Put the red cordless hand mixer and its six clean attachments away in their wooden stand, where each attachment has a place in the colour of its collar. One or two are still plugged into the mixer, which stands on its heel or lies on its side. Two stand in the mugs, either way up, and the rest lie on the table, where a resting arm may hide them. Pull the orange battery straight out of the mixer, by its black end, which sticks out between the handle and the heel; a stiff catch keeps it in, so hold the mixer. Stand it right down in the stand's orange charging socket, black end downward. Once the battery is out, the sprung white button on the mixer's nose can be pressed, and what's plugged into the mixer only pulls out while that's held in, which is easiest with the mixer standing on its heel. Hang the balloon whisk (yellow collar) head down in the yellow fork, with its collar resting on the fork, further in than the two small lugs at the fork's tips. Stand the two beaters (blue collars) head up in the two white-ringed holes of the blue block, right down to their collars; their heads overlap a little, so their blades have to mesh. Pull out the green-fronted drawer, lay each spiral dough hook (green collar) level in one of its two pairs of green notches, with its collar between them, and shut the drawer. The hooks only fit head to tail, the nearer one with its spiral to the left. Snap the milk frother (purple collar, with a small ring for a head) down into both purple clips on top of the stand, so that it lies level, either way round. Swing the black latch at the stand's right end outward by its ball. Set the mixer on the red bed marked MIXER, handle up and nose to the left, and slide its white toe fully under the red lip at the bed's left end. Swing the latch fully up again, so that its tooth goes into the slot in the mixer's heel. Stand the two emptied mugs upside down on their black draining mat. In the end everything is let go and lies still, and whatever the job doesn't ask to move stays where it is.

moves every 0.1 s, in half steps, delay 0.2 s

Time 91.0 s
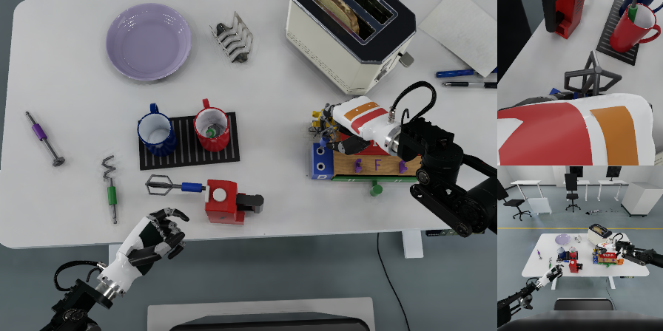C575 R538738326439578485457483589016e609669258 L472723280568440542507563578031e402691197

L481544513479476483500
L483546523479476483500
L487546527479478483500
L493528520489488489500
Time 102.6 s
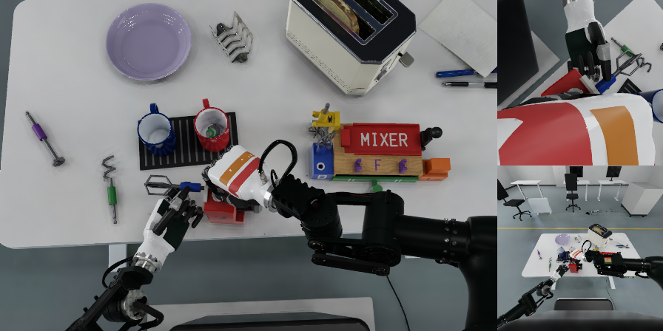C575 R486733297449583479430474567000e585677267 L471741302531446578503583556015e419707204

R506510498
R506510498
R506510498
R506510498
R506510498
R506510498
R506510498
R506510498
R506510498
R506510498
R506510498
R506510498
R506510498
R506510498 L492500502
R506510498 L484500501
R506510498 L472502503
R506510498 L470502502
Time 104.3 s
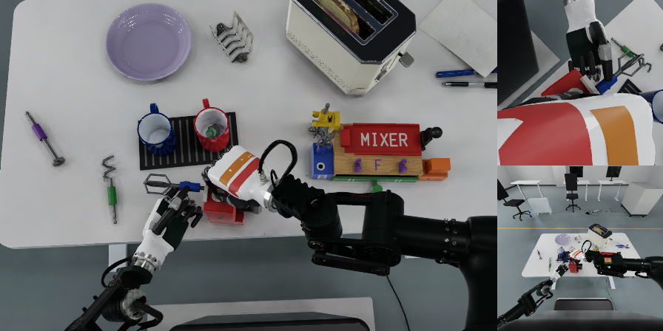C575 R486733297449583479430474567000e585677267 L470740302531446578503583556015e418706204

R506510498 L472504503
R506510498 L484504499
R506510498 L488504499
R506510498 L486506499
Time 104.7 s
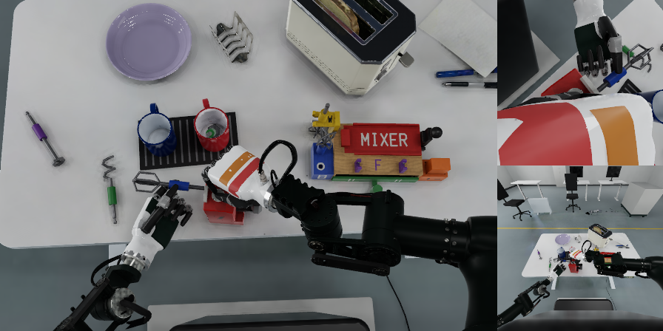C575 R486733297449583479430474567000e585677267 L465740303531445578503582557015e416705204

R506510498 L484504501
R506510498 L484506501
R506510498 L484506499
R506510498 L486506499
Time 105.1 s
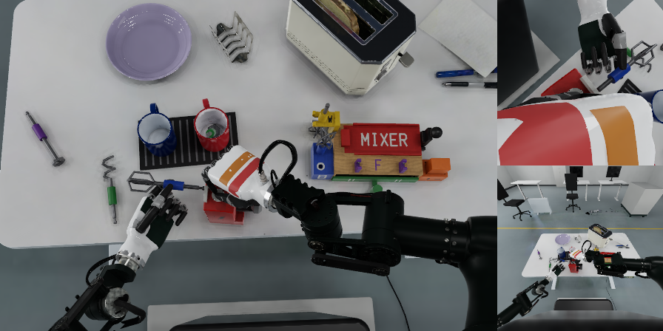C575 R486733297449583479430474567000e585677267 L463740303531445578503582557015e415704204

R506510498 L490506499
R506510498 L496506500
R506510498 L498508500
R506510498 L498508498
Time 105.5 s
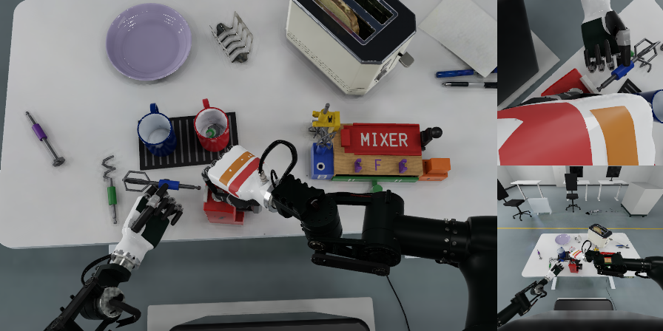C575 R486733297449583479430474567000e585677267 L461740303531445578503582557015e414703204

R506510498 L500506498
R506510498 L500504500
R506510498 L500504500
R506510498
R506510498
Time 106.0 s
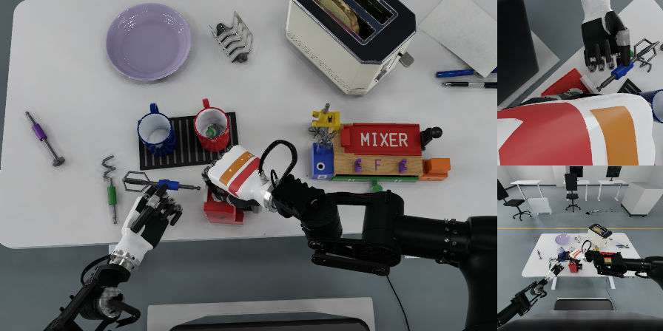C575 R486733297449583479430474567000e585677267 L461740303531446578503582556015e414703203

R506510498
R506510498
R506510498
R506510498
R506486496 L491476476504502504490
R506460496 L484450451506506508490
R512436501506496498500 L489448435511510517490
R522426507510494497500 L504452430517514523490
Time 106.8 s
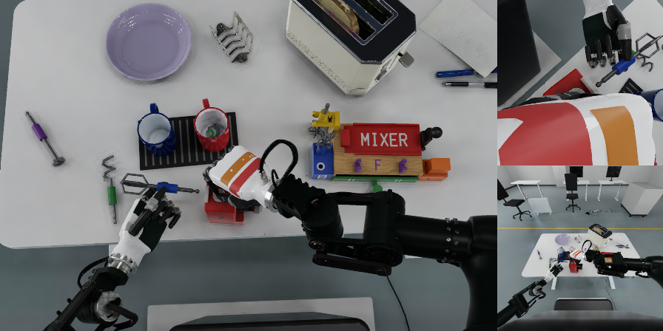C575 R486730297450584478430476567000e587675267 L459736298535445576502582558015e411700200

R537436514514492493540 L511466446515514523490
R547444518518490491540 L516474465513512519490
R549454517516490491536 L515478477513510517490
R547452516516490491519 L517480479513512517490
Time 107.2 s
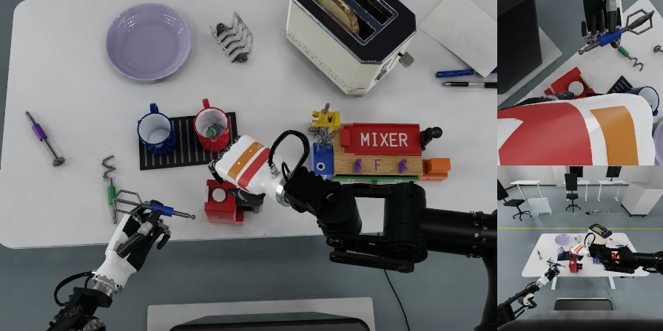C575 R493717298455588483425473560031e593666268 L461727288551444565495574567015e404692194

R551452519518488491510 L519480481513512519490
R547452518516490491505 L517482483511510517490
R549454517516490491500 L519482487511510517490
R549450517518488491500 L521482487513512519490
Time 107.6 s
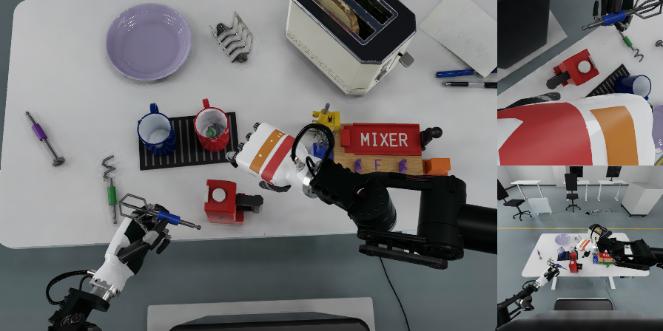C575 R503708302462592491419472551047e601657265 L465723284563446555492566575015e402689194

R549454519516490491500 L521480489513512517490
R549452519516490491500 L520482493513510517490
R551452517519490489500 L524482493513512519490
R547454516518492491500 L522482495513512519490
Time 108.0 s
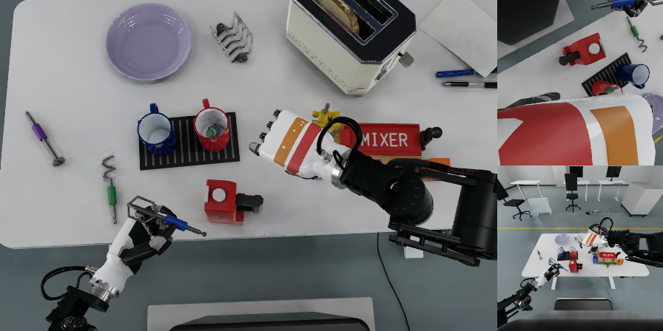C575 R513699305469595499412472539047e608650261 L469720282574450545489557581015e400687195

R547454516516490491500 L522482497513512517490
R551450517517488489500 L526484497513512519490
R549452519516492491500e528484469 L524484499513510517490
R527472511510498497500e515498483 L528480501517514519490
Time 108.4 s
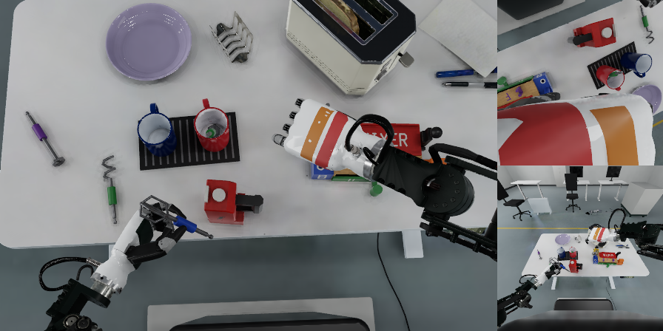C575 R522691307475597508408474530047e613644256 L474718281583457535489549586015e399685198

R510494505 L536480502519516525490
L540478506519516527490
L542478508519518527490
L541480514521518527490
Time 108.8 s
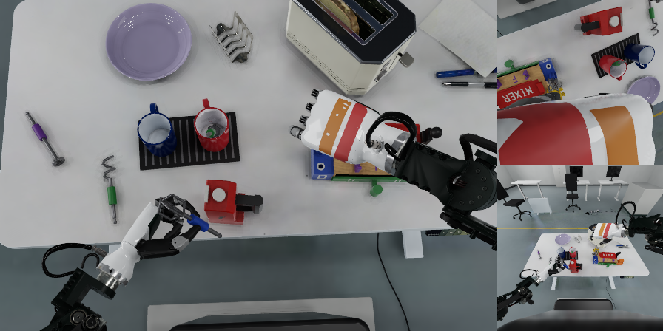C575 R527686309478597513407475526047e616642252 L481714281594471520491535593015e398685203

L541480516521516525490e508510538
L545480518521516525490e512512541
L547480522521518525490
L549482525521518525490
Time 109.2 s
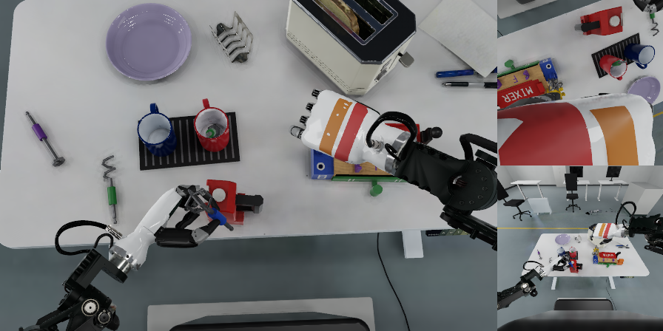C575 R527686309478597513407475526047e616642252 L489712284599487507496522597015e398685211

L549486529521518525490
L548488531521518525490
L550488535521516527490
L552490541521516527490
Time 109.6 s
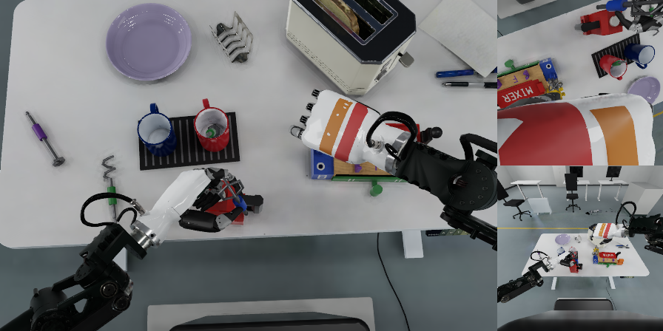C575 R527686309478597513407475526047e617643252 L500710290599510492508506600015e403687225

L554492545521518527490
L552496549519516525490
L550496549517514521490
L538498540513510517490
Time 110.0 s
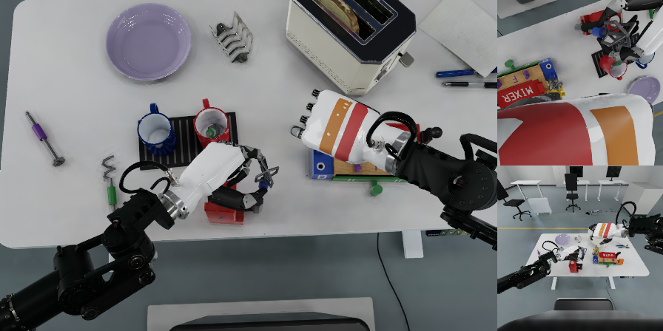C575 R527686309478597513407475526047e617643252 L509709297594529484518496598015e410686237

L528502535509508511490
L522506531506506508490
L519504527504504506490
L517502523504504504490
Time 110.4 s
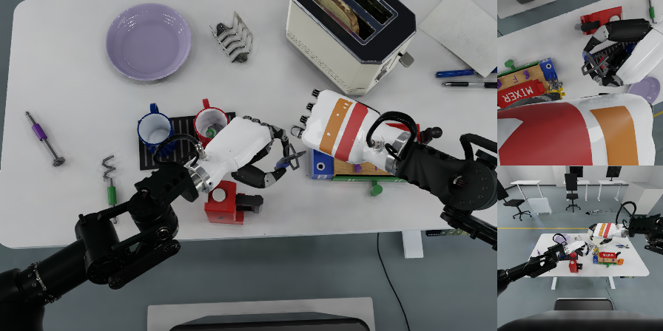C575 R527686309478597513407475526047e617643252 L517710306589541480526490596015e418685248

L513504519504502504490
L509502514
L507502510502502504490
L507502510
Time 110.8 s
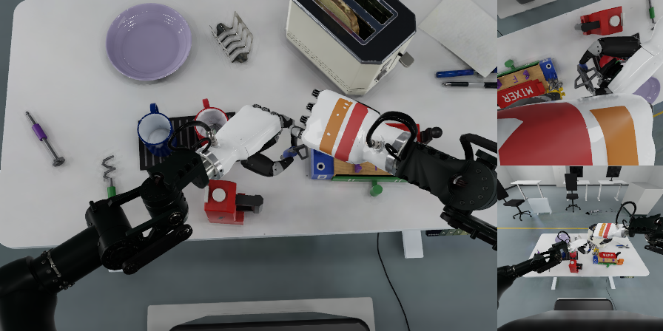C575 R527686309478597513407475526047e617643252 L520711310588543479528489595015e422684251

L509500511502502502490
L507502510502502502490
L506500506
hold
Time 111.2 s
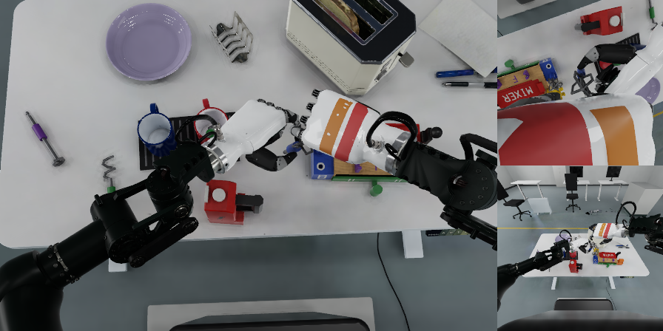C575 R527686309478597513407475526047e617643252 L521711312587546479529489595015e424683253

hold
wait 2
R496516504498498498500
R492530508498496498500
R492526504
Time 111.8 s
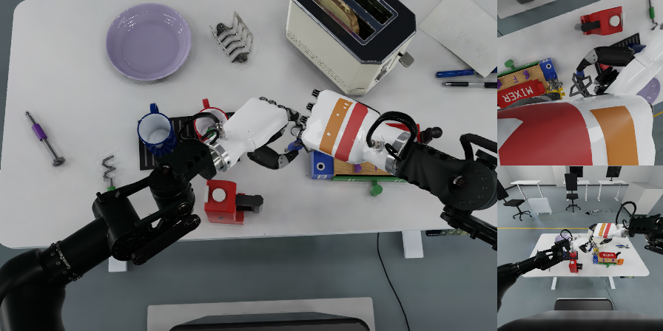C575 R527687310478597513407476526047e616643253 L522711313586546479530488595015e425683254

R494522502
R492522504
R494522502
R496514500
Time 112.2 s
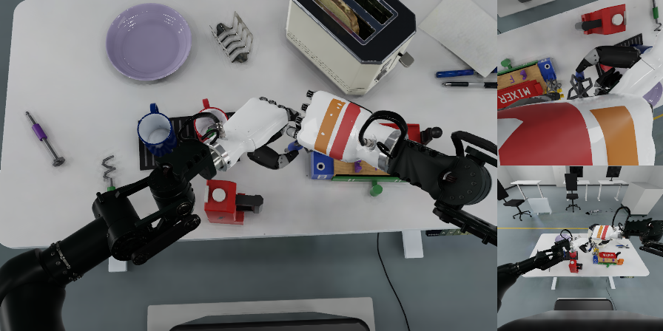C575 R525691311478597512406476525047e615644254 L522711313586546479530488595015e425683254

R496512500
R496514502
R496518502
R496518502
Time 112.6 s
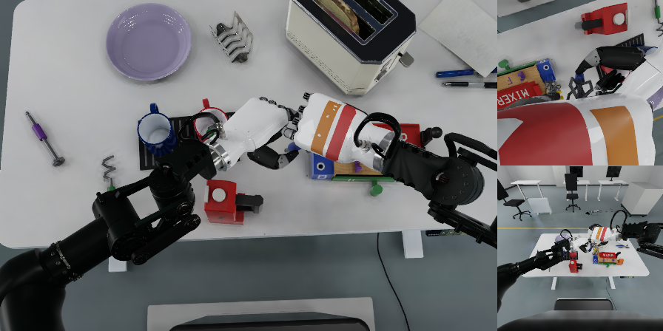C575 R525694311478597512406476525047e614646255 L522711313586546479530488595015e425683254

R496512500
R498504498500498498465
R498502498500498498465
R498500500500500500487
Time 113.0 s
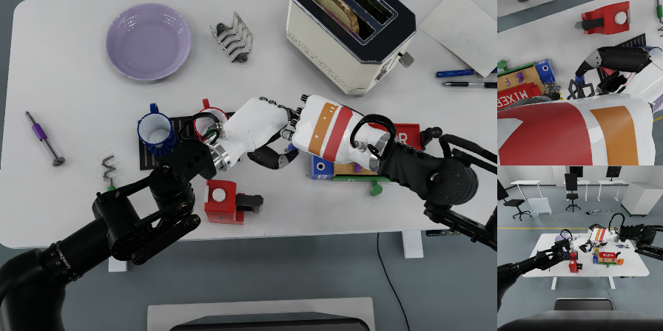C575 R524696311479597512406476524039e614647256 L522711313586546479530488595015e425683254

hold
hold
hold
hold
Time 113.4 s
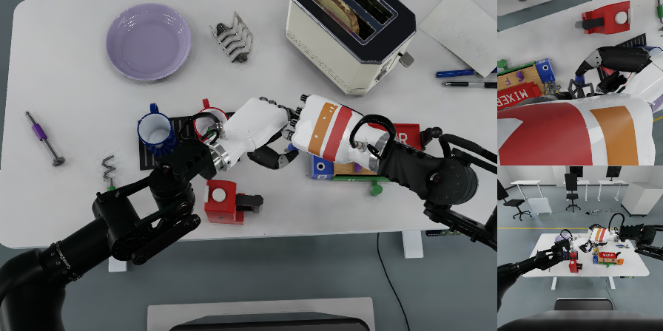C575 R524696312479597512406476524015e614647256 L522711313586546479530488595015e425683254

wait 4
R500500498500500500485
R500500498500500500485
hold
hold
hold
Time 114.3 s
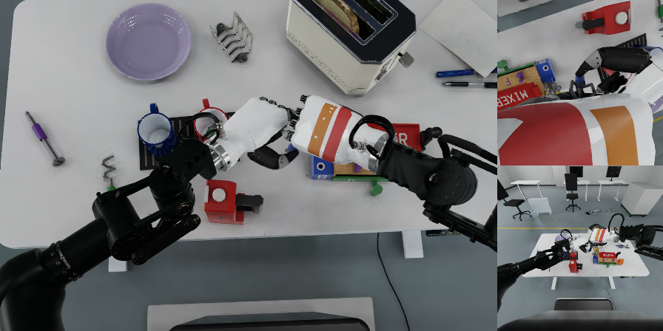C575 R524696311479597512406477525004e614647256 L522711313586546479530488595015e425683254

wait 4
L498502502500500500526
L498502502500500500526
L500500500500500500516
R502502504 L502500498500502500505
R502502504
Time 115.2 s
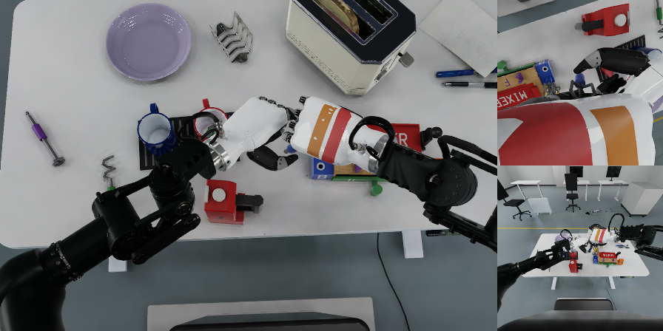C575 R524696311479597512406476524004e614647256 L522711313586546479530488595030e425683254

hold
hold
L486492503
L476486505
L474482509
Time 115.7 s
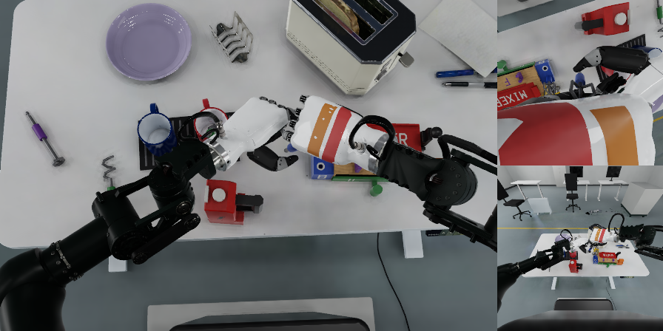C575 R524696311479597512406476524004e614647256 L521711313586546478530489595031e425683254

L488488505
L490490505
L486490503
L484490505
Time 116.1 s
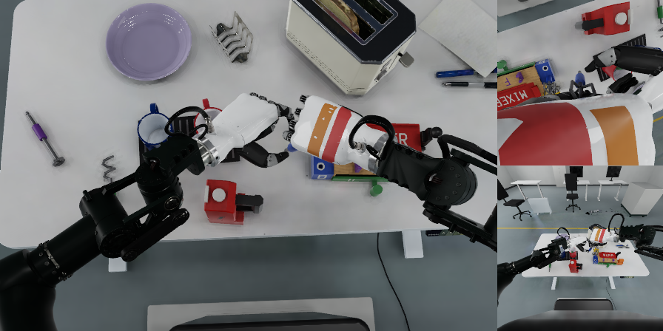C575 R524696311479597512406476524004e614647256 L517709314586546478531489595031e422681253

L488490503
L490490503
L490490503
L492490504
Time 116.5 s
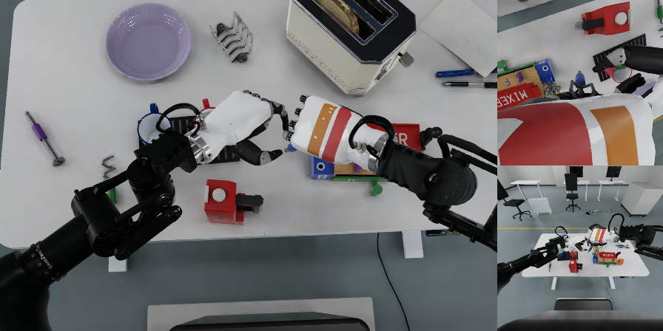C575 R524696311479597512406476524004e614647256 L515708315586546478530489595031e420680252

L496494502
L498496502
L500496500
hold
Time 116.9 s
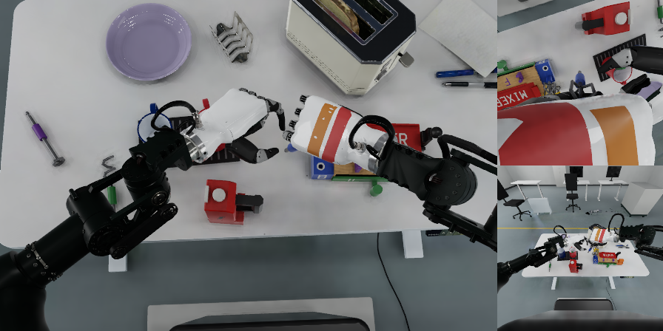C575 R524696311479597512406476524004e614647256 L513707315586546478530489595031e419679252

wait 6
R516524507494506494500 L472488501504498502500
R531548514489510487500 L446474501506498502500
R529548512491510489500 L448476501506498502500
R527546511491510489500 L447498509506498506495
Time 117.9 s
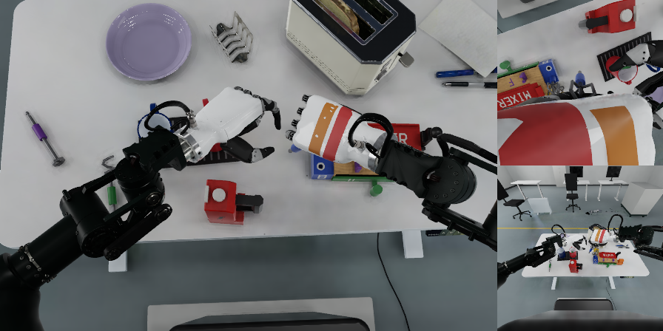C575 R526700312482598510406480528003e613647256 L510704315586547479530487594031e417678251

R529550512491512488500 L441516519506498508495
R529548512491510489500 L437522525504498508500
R526548509490510491500 L445534523502500508500
R527548511491510489500 L447546523500500508500
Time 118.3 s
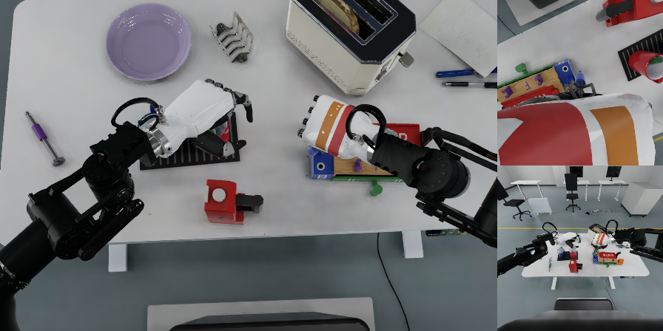C575 R533710315491600504407490536003e612649258 L498703318584551482530484594031e411675248

R524548509490508491500 L449550521500498508500
R514540507496506496500 L451554522497498510500
R504536500 L455558520495502510500
R500532498 L461558518496502508500
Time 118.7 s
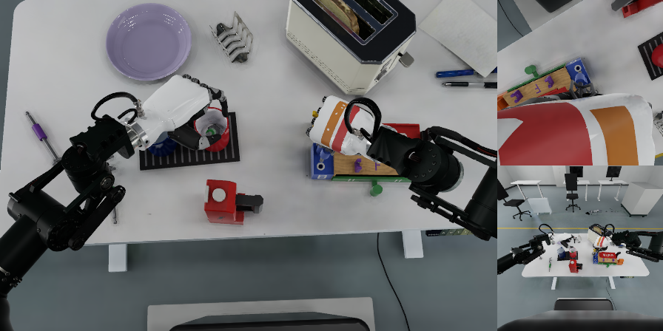C575 R538721318498600499410499543003e610652260 L486713323580557483531485594031e410675247

R500518498 L467558518494500506500
R500504500 L471562519494502508500
L475558519494502508500
L485536513
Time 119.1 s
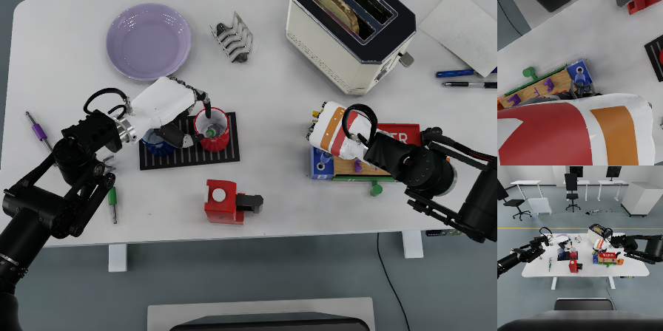C575 R539725317498600498410499543003e609654260 L479723327578560479533490594031e412676248

L489528511
L491530512498502502500
L491532512
L493526510498500504500
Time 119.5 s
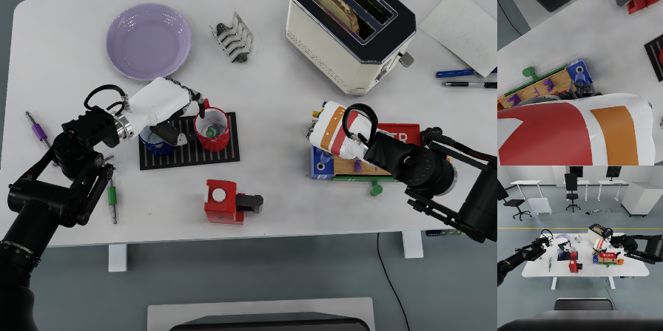C575 R539725318498600498410499543003e609654260 L476731329576561477534493594031e417678251

L496522508
L498516506498502502500
L498514506
L496514506
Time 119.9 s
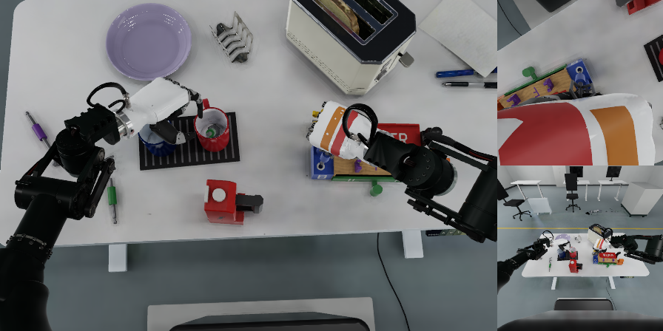C575 R539725318498600498410499543003e609654260 L475736331575562476534495594031e421679253

L496516504498500502500
L496516504
L500510502
L500504500
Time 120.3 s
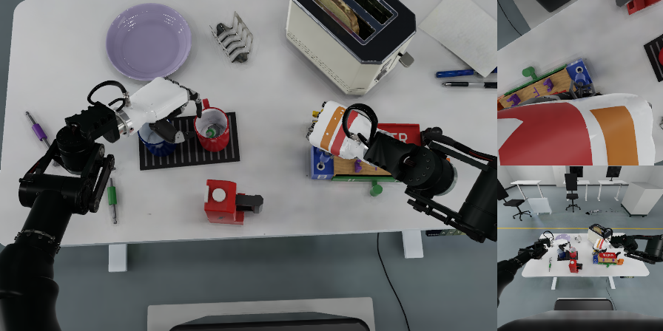C575 R539725318498600498410499543003e609654260 L474738333575562475534496594031e424680255

hold
hold
R500512500
R500522500
R502526496
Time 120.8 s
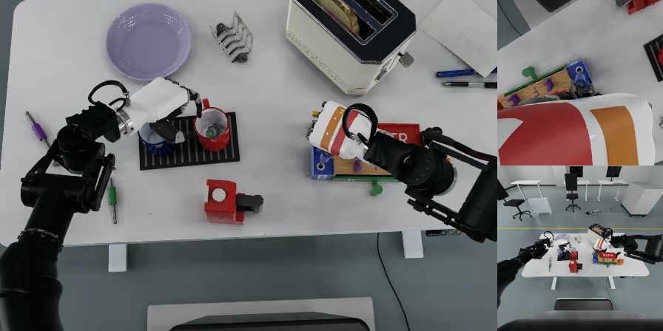C575 R538725318498600499410498543003e609655260 L474739333575562475534496594031e425680255

R502522498
R502520498
R502516498
R500516498
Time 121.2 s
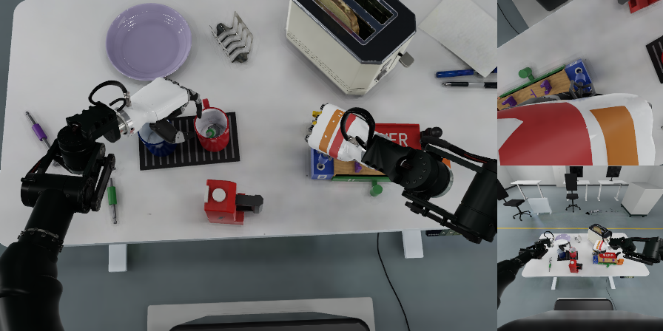C575 R538729318498600499410498543003e609656261 L474739333575562475534496594031e425680255

R502520498
R504524494
R502514494
R500508496
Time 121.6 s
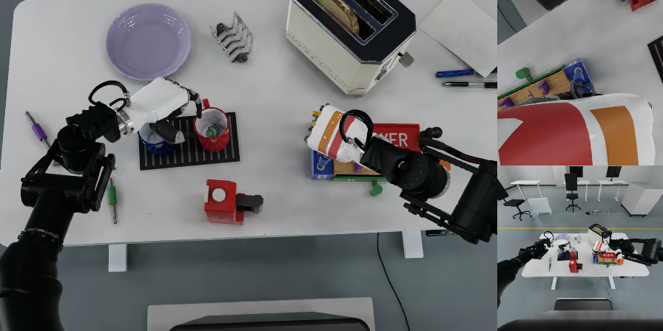C575 R538731318498600499410498543003e608658261 L474739333574562475534496594031e425680255

R500506496
R500504496
R502504496
R502504496
R502504496
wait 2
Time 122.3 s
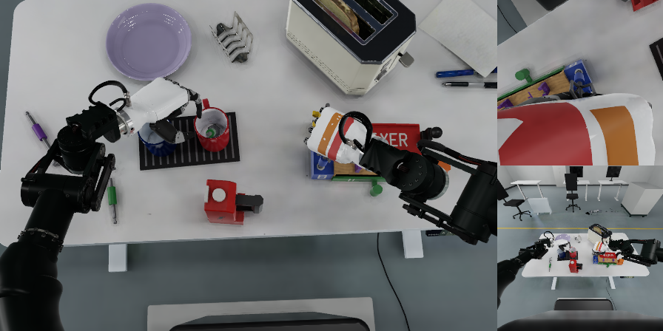C575 R538732318498600499410499543003e608658261 L474739333574562475534496594031e425680255

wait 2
R500512500
R500520500
R500520502
R500510502
R500508502
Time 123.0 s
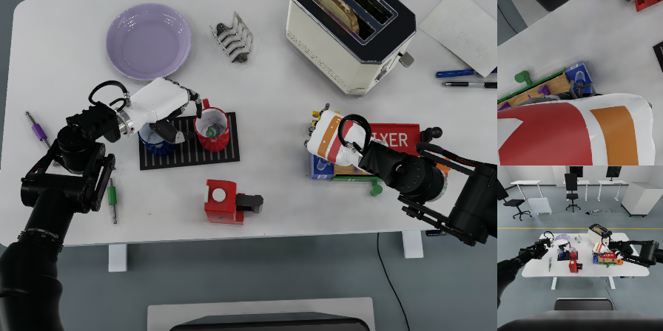C575 R539735317498600498410499543003e608660261 L474739333574562475534496594031e425680255

R498510502
R498514504
R500514504
R500508502
